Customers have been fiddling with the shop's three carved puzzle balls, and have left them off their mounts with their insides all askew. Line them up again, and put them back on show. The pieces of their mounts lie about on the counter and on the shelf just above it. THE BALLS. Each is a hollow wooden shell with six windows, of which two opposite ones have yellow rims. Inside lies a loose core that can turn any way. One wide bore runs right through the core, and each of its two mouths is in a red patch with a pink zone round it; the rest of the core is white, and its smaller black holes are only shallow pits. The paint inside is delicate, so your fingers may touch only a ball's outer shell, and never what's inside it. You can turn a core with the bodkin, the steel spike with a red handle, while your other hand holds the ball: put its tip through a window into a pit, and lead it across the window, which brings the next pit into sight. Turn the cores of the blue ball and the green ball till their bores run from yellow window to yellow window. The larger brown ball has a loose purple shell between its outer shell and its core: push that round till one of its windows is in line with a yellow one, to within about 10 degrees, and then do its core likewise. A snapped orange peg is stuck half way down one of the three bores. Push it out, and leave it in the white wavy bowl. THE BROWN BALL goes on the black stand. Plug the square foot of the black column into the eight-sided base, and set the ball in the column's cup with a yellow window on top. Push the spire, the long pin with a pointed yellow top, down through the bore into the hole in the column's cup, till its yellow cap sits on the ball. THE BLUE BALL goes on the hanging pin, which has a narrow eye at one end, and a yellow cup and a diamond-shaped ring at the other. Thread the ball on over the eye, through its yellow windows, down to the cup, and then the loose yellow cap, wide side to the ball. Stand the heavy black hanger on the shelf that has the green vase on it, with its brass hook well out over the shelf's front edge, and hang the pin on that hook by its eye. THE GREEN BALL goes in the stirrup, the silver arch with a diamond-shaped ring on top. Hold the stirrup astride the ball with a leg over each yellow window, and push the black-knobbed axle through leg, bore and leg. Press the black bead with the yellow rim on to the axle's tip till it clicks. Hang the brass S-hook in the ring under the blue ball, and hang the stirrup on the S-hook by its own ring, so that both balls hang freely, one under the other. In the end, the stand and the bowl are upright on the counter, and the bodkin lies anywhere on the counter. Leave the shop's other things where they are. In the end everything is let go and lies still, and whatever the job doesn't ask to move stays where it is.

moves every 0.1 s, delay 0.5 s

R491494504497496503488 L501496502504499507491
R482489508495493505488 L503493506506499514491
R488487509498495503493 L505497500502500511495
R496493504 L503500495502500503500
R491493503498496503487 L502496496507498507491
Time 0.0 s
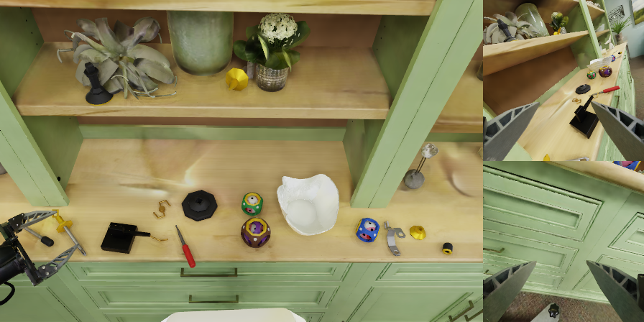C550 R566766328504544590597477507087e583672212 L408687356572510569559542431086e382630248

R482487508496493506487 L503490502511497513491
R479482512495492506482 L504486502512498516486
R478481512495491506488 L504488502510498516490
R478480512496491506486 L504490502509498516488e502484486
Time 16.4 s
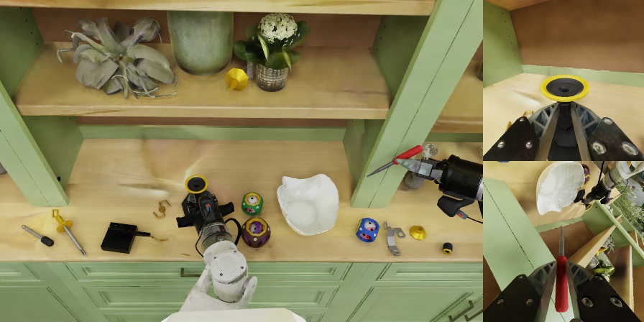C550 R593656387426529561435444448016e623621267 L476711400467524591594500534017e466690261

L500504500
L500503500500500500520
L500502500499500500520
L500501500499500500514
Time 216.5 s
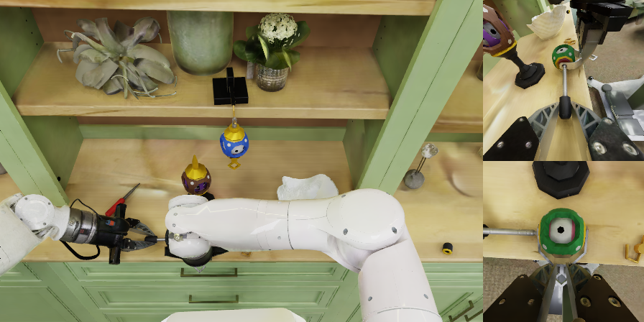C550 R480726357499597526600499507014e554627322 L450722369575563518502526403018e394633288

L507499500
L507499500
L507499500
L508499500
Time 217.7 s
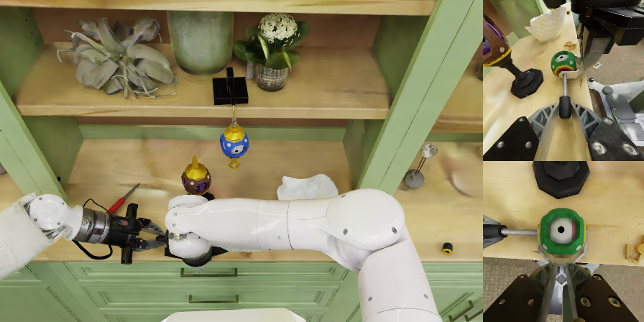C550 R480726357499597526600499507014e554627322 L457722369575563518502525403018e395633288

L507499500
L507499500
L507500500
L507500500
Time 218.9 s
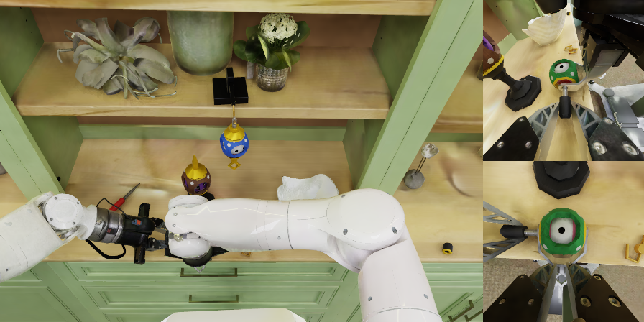C550 R480726357499597526600499507014e554627322 L465722369575563518502525403018e395633290

L507499500
R500500500500501500522 L505499499
R500500500500501500522 L503499499
R500500499500500499516
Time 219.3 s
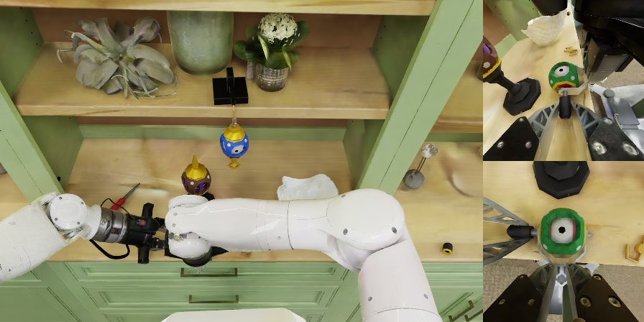C550 R480726357499597526600499507014e554627322 L467722369575563519502526403018e396633290

hold
hold
hold
hold
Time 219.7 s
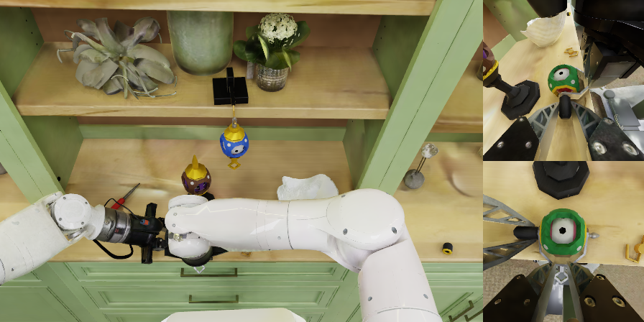C550 R480726357499597526600500507032e554627322 L469722369575563518502525403018e396633290

hold
hold
hold
hold
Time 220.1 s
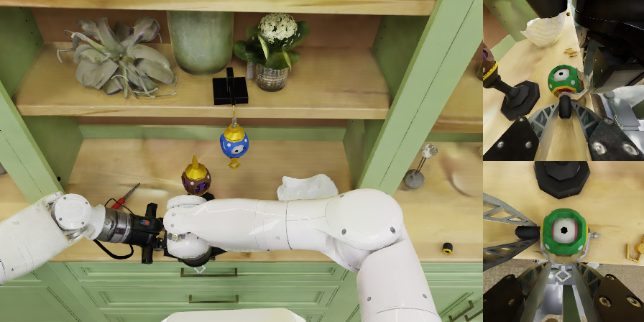C550 R480726356499597526600499507034e554626322 L469722369575563518502526403018e396633290

R500489497
R500477494
R504473491500496501500
R511476490501492501500
R524487490501487500500
R530495490501482500500
R524500492500488500500
R524502491500488500500
R528503491500483500500
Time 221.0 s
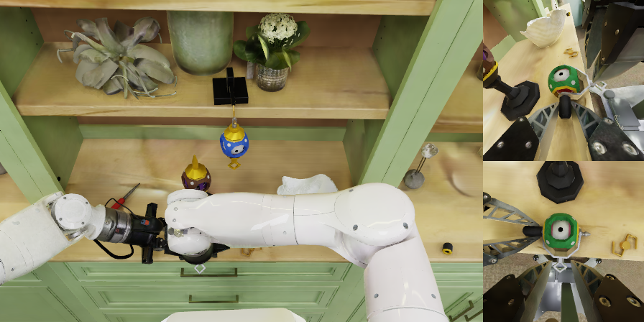C550 R484717354499597526599498511034e560623322 L469722369575563518502526403018e396633290

R525504492500489499500e529504489
R524503492500489499505e528506487
R527504488499483500505
R524504491499488500500
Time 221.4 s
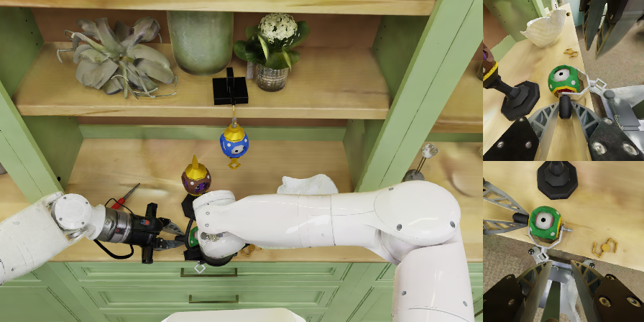C550 R493716352493596527595499531034e573620319 L469722369575563518502526403018e396633290

R524503490500489499500
R528501489501485499500
R526501490500489499500
R525500490499489499500
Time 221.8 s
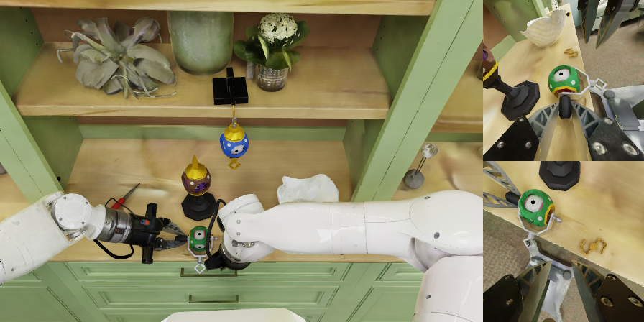C550 R505717351489596525586497550038e585620315 L469722369575563518502526403018e396633290

R529499490500485499500
R528500491500488499500
R527501491500488499500
R530500492500485498500e518486478
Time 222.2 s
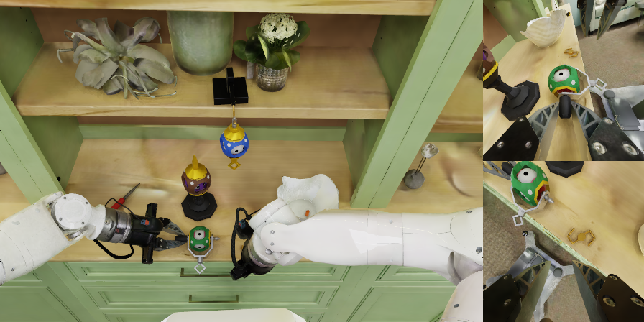C550 R516718348487596524577495563038e597620307 L469722369575563518502526403018e396633290

R528500493500489498500e513482483
R529499496501489498500
R532499496501486498500
R529500496500489498500
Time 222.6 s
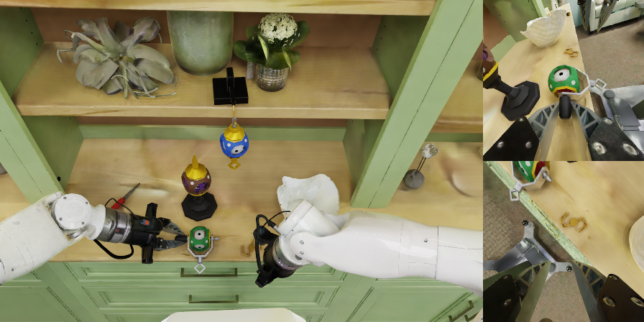C550 R527718346484596522563493578038e606618299 L469722369575563518502526403018e396633290

R529499498500489498500e508485484
R534499500501487497500e508485482
R534498501501489497500
R532498500501489498500
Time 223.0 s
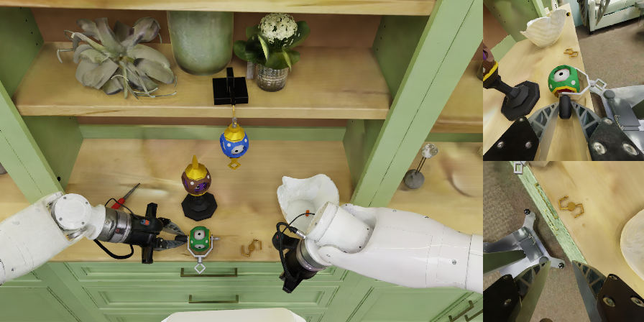C550 R541718345483597520546490588038e611613291 L469722369575563518502526403018e396633290

R535498501501487497500
R533499500501490497500
R533498502501490497500
R535498501501487497500
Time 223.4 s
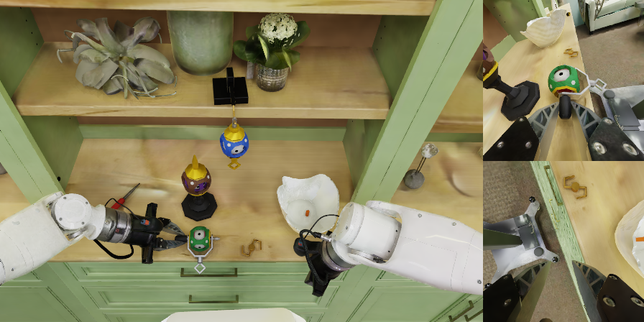C550 R552718345483597517529488595038e615610284 L469722369575563518502526403018e396633290

R532498502501489497500
R531499503500489497500
R534498505501487497500
R533498505501490497500e504508489
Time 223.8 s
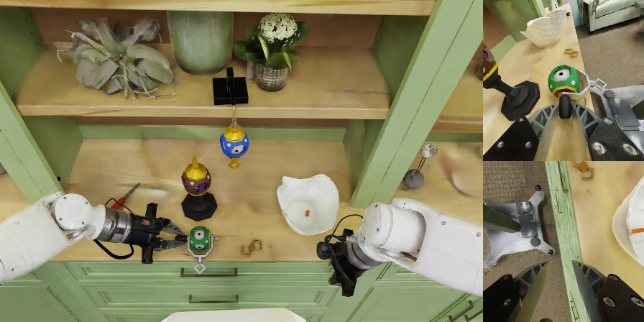C550 R565718345484597516511486598038e618609277 L469722369575563518502526403018e396633290

R532499505501490497500
R533499507501487496500
R531500506501489496500
R531499507501489496500
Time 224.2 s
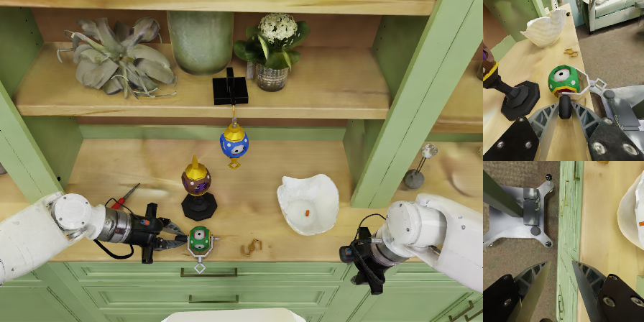C550 R579717347485598514490485598038e620610273 L469722369575563518502526403018e396633290

R534499508500488496500
R531499508500490496500
R532498507501489495500
R534499506500487494500e500504501
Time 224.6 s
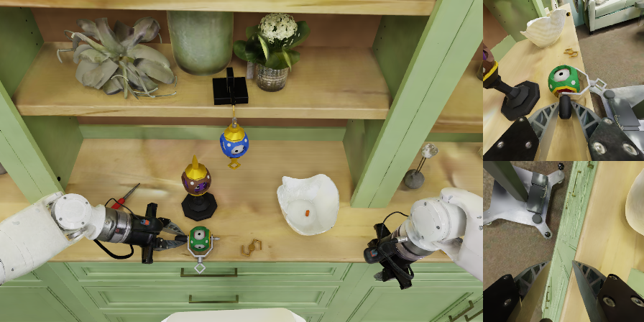C550 R591716349488598513473484595038e621611270 L469722369575563518502526403018e396633290

R529498506500490495500
R528497507501489496500
R533496507501487495500
R529496507501490495500
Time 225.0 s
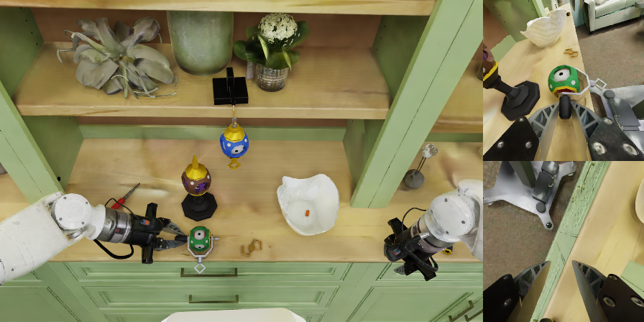C550 R604716353491599512455485588038e621611271 L469722369575563518502526403018e396633290

R528497507500490495500
R532497508500487494500
R528497506500490494500
R526498505500490495500
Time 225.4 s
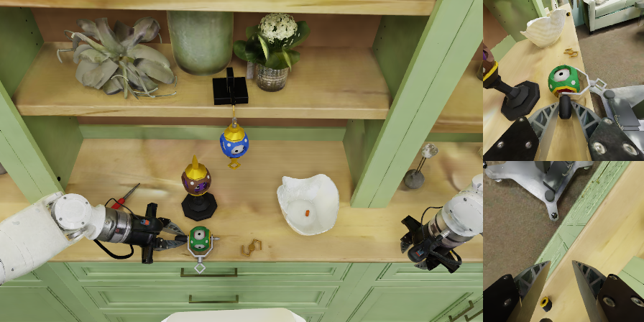C550 R616714356496599512439488578038e620611273 L469722369575563518502526403018e396633290

R526498507500489495500
R526497506500491496500
R516498504500494497500
R513501503500496498500
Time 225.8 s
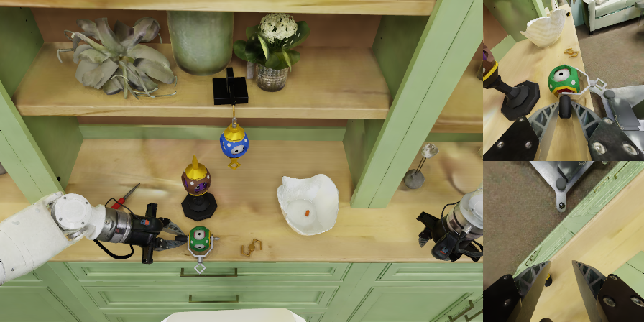C550 R628712360502599513427492567038e619610275 L469722369575563518502526403018e396633290

R511504504500495498500
R512504503500496498500
R508503501500496498500
R507502501500497498500
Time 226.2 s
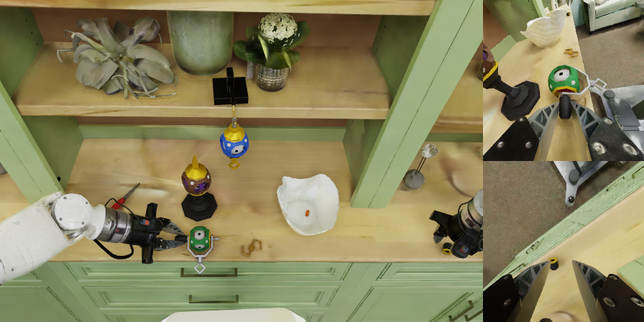C550 R637711362506599514418497557038e618610278 L469722369575563518502526403018e396633290

R506502502500497499500
R507503502
R506503501500498499500
R506502501500497499500
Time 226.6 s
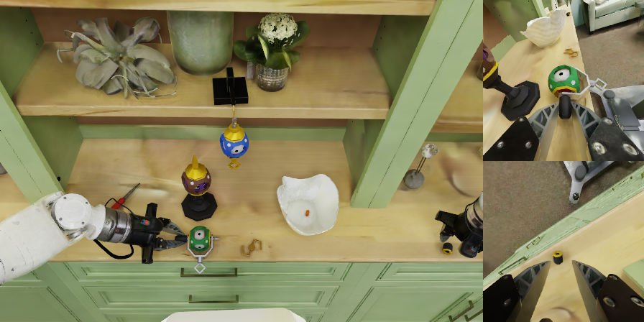C550 R641712364507599515414499551038e618610279 L469722369575563518502526403018e396633290

R503501500e497495505
Re497495504
R502500499
hold
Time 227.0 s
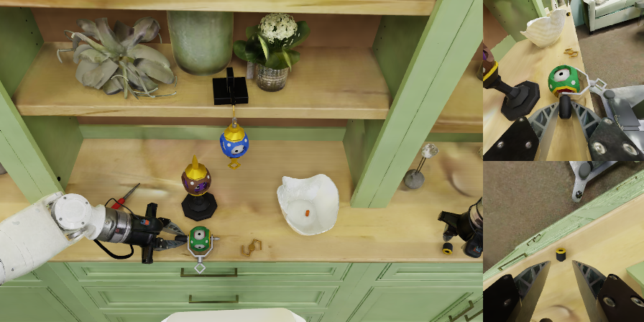C550 R643713365508598516412499548038e617610281 L469722369575563518502526403018e396633290

hold
hold
hold
R500510501
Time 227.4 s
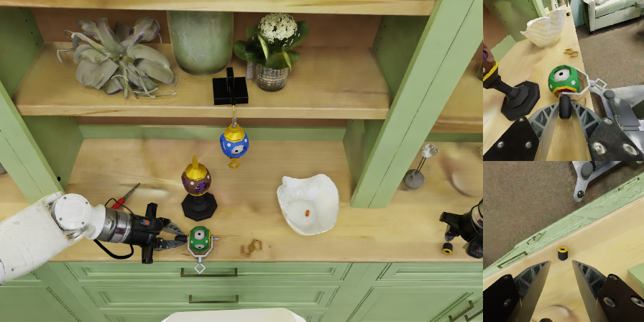C550 R644713365508598516412499547039e616610282 L469722369575563518502526403018e396633290

R500519502
R500516499
R501514499
R501514502
R501514501e493501512
R501509500e494499510
R503507498
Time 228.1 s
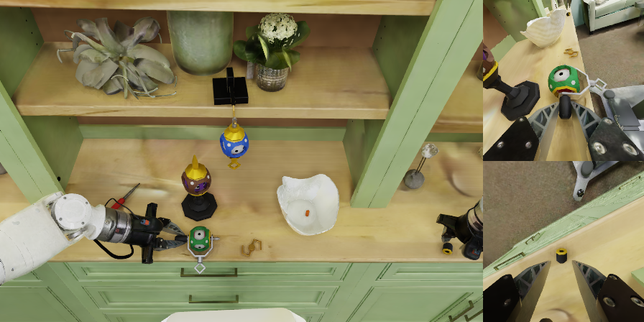C550 R644718366508598516412499547039e615611284 L469722369575563518502526403018e396633290

R502506500
R501507500
R501507500
R500507501
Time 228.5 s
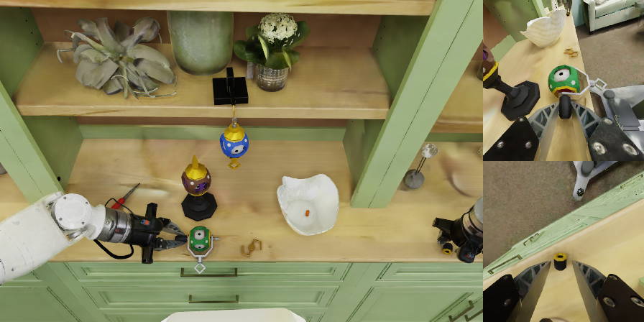C550 R644723366508598516411499546039e614612287 L469722369575563518502526403018e396633290

R500507501
R499504501499500500472
R500501500499500500472e497499505
R499500501500500500483
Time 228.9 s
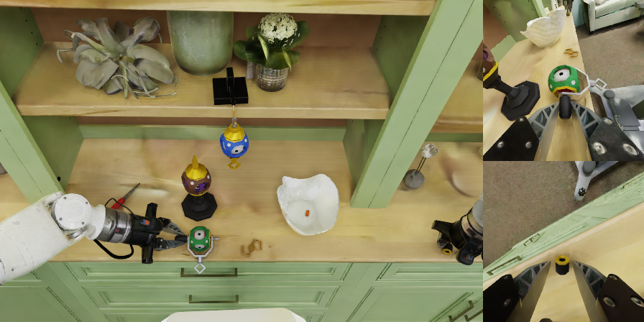C550 R645725367508598516412500547039e613612289 L469722369575563518502526403018e396633290

R501500500500500500490
R499500500500500500490
R499500499500500500490
hold
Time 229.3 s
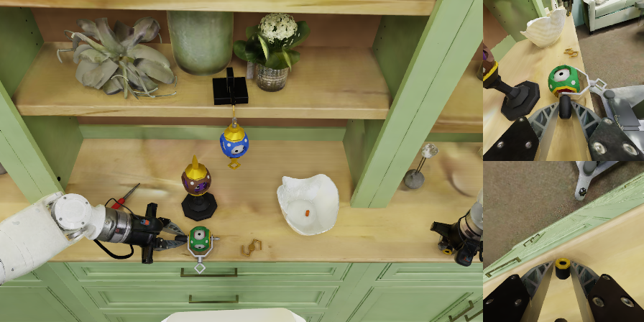C550 R644727367508598515411500547021e612613291 L469722369575563518502526403018e396633290

R498501500
hold
hold
hold
